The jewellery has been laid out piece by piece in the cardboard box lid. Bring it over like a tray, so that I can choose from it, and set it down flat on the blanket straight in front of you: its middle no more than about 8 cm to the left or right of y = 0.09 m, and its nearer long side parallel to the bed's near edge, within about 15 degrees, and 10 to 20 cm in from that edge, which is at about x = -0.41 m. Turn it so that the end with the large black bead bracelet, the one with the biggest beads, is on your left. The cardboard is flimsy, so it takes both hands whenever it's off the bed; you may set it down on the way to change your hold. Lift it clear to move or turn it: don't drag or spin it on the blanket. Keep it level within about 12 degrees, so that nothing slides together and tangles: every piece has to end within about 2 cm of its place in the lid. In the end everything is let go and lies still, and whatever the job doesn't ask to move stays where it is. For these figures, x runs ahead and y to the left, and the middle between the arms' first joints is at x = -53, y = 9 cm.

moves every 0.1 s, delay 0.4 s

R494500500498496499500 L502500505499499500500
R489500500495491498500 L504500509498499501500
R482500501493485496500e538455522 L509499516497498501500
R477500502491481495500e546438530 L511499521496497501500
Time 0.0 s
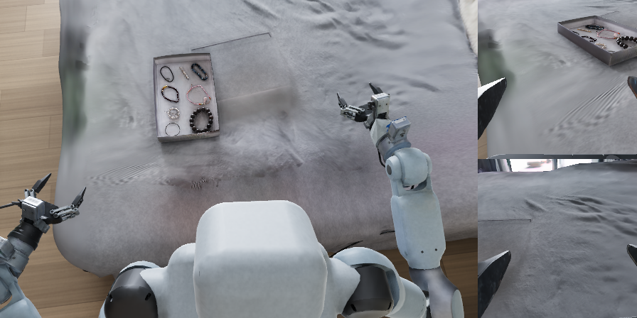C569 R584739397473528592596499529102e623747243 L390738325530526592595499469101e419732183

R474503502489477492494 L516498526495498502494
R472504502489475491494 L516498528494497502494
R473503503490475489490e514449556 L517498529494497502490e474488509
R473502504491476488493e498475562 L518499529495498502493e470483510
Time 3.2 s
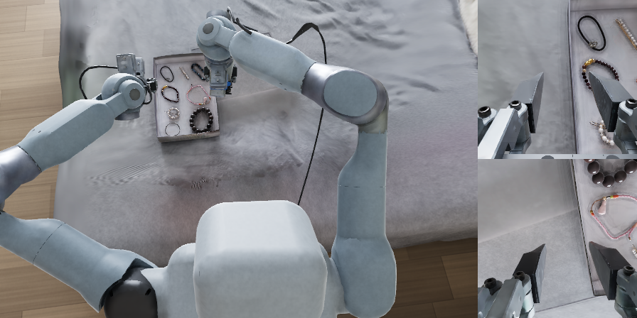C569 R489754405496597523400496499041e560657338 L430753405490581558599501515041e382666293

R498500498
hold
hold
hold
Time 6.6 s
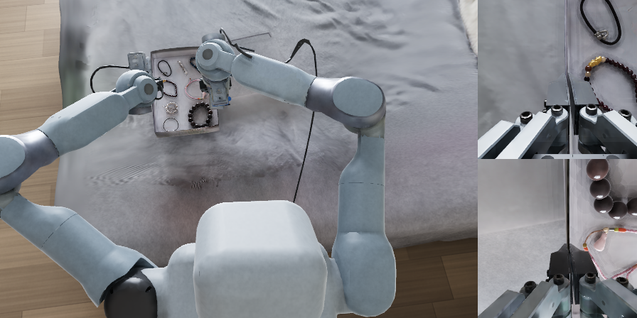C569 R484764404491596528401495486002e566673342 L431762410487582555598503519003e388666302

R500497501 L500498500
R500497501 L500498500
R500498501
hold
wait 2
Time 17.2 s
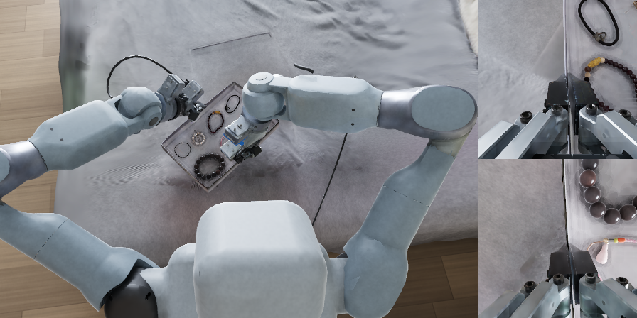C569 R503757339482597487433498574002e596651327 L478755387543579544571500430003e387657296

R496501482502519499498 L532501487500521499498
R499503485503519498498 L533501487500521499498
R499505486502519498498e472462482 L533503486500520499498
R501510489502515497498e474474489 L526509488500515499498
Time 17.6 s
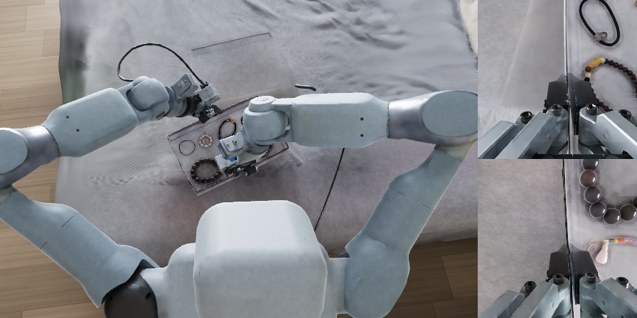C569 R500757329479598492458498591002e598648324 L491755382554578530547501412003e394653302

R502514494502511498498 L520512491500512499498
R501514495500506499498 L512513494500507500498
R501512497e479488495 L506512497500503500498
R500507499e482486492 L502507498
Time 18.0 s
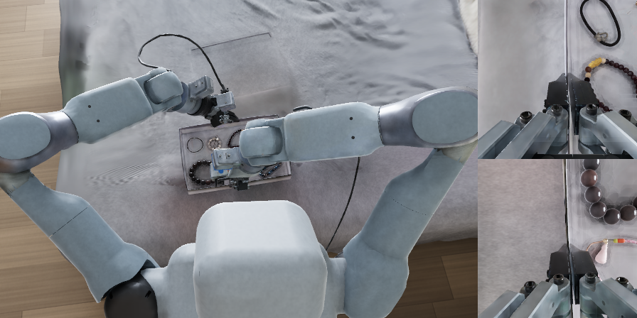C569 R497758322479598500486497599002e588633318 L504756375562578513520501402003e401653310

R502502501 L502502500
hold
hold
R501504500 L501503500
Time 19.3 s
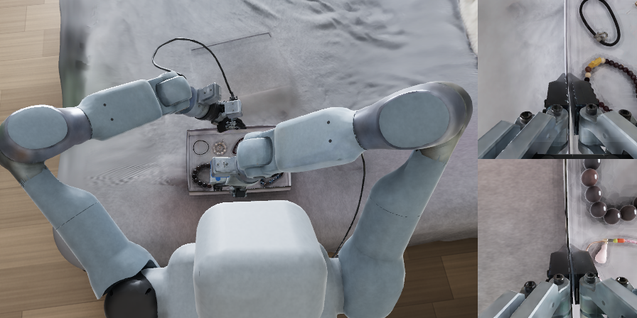C569 R497766321481598502494497600002e574625315 L509763373563577508511501401003e405657315

R501506500 L501505500
R500505500 L501505500
R500505499 L501505500
R500507500 L500506500
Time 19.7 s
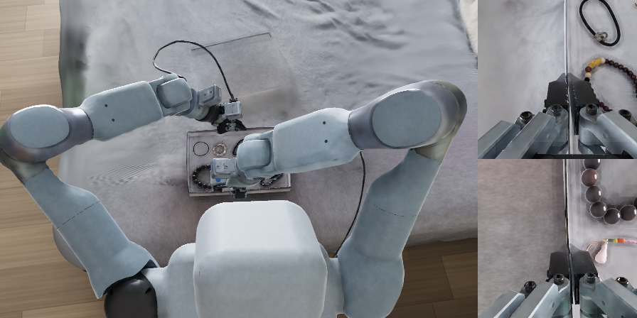C569 R497768321481598502494497600002e572625316 L508765373563577508511501401003e406658315

R500506500 L500505500
R500506499 L501505500
R501507499 L500507499
R500500500 L500500500
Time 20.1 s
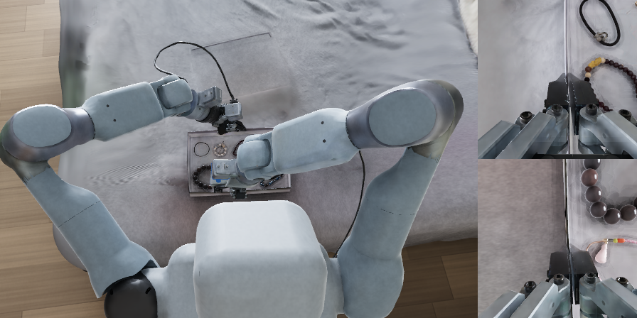C569 R497770321481598502494497600002e571626317 L509767373563577508511501401003e406658316

R500500500
R500500500
hold
R501500500500500500528 L500501499500500500528
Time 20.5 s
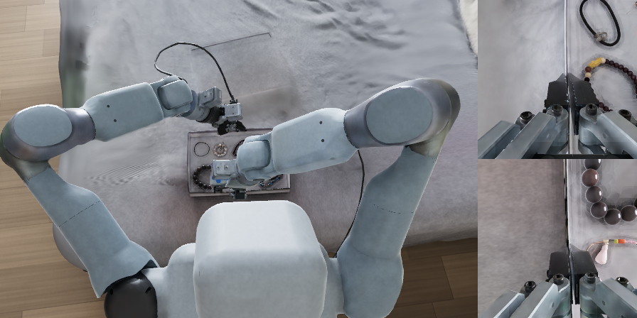C569 R497771321481598502494497600002e571627318 L509767373563577508511501401003e406659316

R501500500500500500528 L500500499500500500528
R501500499500500500522 L500500499500500500522
R501500499500500500506 L500500499500500500506
R501492499 L499492499
R501484500 L499484499
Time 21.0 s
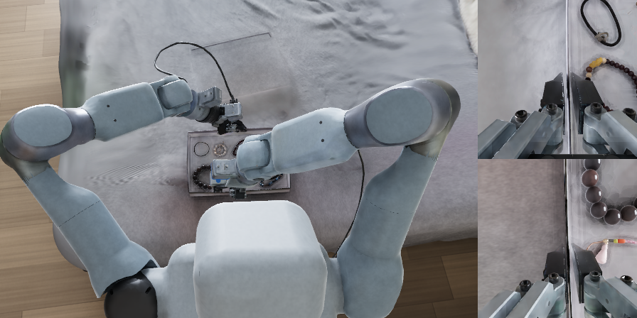C569 R497770321481598502494497600016e571626317 L509767374563577508511501401016e406659316

R502471500501500500506 L497470500500500500507
R505462500501500500506 L495460500500500499507
R518462502501500501511 L482459501501500499510
R531467504501500501508 L469464499501500500507
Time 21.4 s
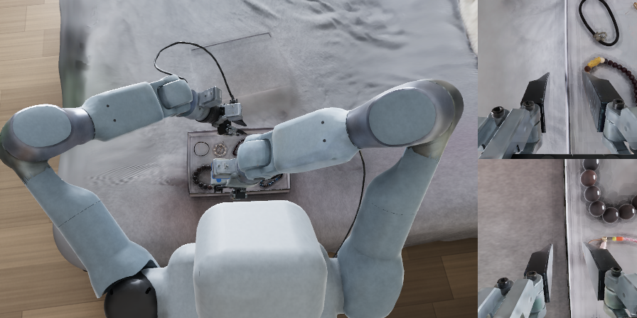C569 R497768321481598502494497600029e573625316 L508766373563577508511501401029e406657315

R545476504500500500511e536484457 L455475498501500500511
R551482505500500499507e534486454 L449481497501500500508e470503467
R556487506500501499511 L445487497500499500511e470508467
R555490505500502500508 L446487497500499499507
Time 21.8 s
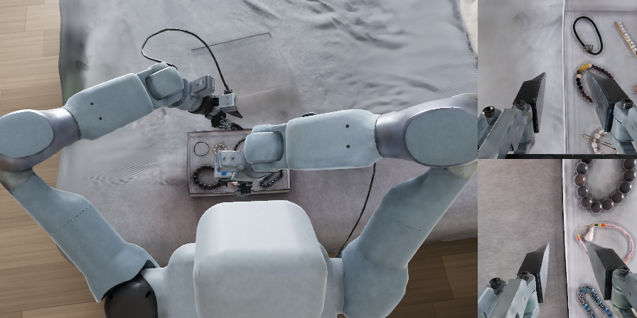C569 R502754321480598502494496600038e583619304 L503751372563577507510500401038e401652308

R544494503500502500511e526499464 L456491499501499500510
R532495502500501500507e511495470 L466494501501499500507
R519498501 L484496500501500500505
R506500500 L493498502
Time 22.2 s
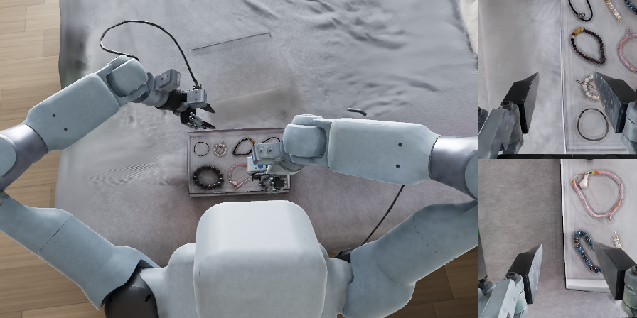C569 R523747323481598502493496600050e598616288 L483744371563577506509500400051e390652297

hold
hold
hold
hold
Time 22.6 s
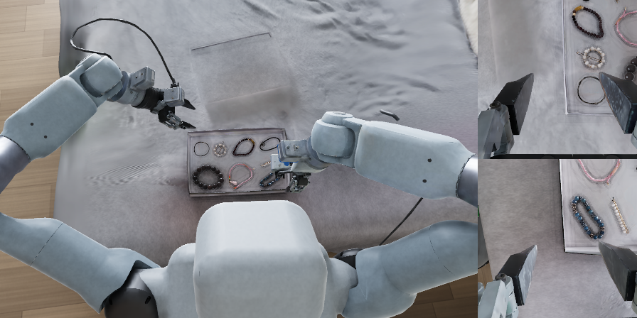C569 R534745323481598502494496600059e604615278 L471742371563577507510501401059e385654290

hold
hold
hold
hold
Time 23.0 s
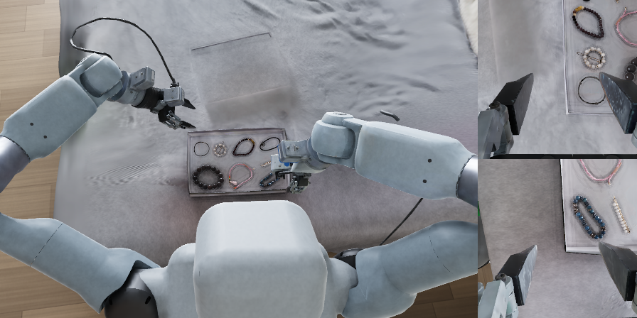C569 R534746323481598502494497600059e604615278 L471742371563577508510501401059e385654290

hold
hold
hold
hold
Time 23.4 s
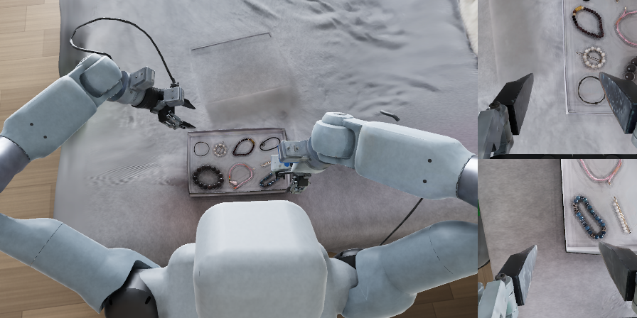C569 R534746323481598502494497600059e604616278 L471742371563577508510501401059e385653290

hold
hold
hold
hold
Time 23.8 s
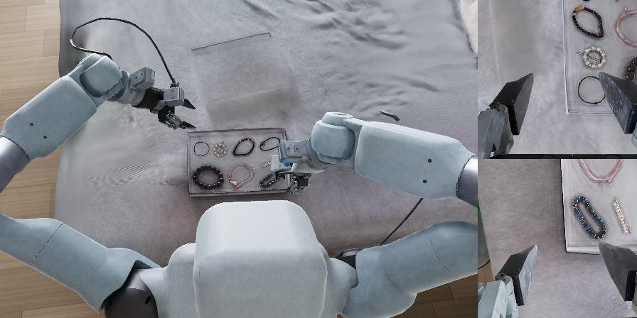C569 R534746323481598502494497600059e604616278 L471742371563577508510501401059e385653290

done
